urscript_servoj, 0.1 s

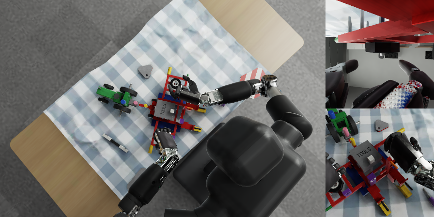R joints -49 -38 43 -104 129 -3 35, 408 -86 95, 92 -21 -34, 22 98 0, 63, tips 15 5 146, -2 91 141, -2 40 81, -17 39 79, -33 39 78. L joints -90 64 -90 -124 -50 43 -45, 285 140 97, 25 17 -95, 54 -84 0, 47, tips 7 17 147, 22 87 138, 14 40 79, 28 40 75, 44 41 72. Camera 292 112 1104, 7 -7 -99, -70 -72 0
servoj([-0.8519, -0.6586, 0.7423, -1.8087, 2.2599, -0.0549, 0.6115]) # right
rq_move(89) # right
set_thumb([0.015, 0.005, 0.146]) # right
set_index([-0.002, 0.091, 0.141]) # right
set_middle([-0.002, 0.040, 0.081]) # right
set_ring([-0.017, 0.039, 0.079]) # right
set_little([-0.033, 0.039, 0.078]) # right
servoj([-1.5703, 1.1226, -1.5636, -2.1609, -0.8713, 0.7457, -0.7797]) # left
rq_move(129) # left
set_thumb([0.007, 0.017, 0.147]) # left
set_index([0.022, 0.087, 0.138]) # left
set_middle([0.014, 0.040, 0.079]) # left
set_ring([0.028, 0.040, 0.075]) # left
set_little([0.044, 0.041, 0.072]) # left

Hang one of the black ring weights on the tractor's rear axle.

servoj([-0.8380, -0.6386, 0.7370, -1.7961, 2.2729, -0.0592, 0.5969]) # right
rq_move(97) # right
servoj([-1.5729, 1.1110, -1.5751, -2.1758, -0.8892, 0.7694, -0.7999]) # left
rq_move(113) # left
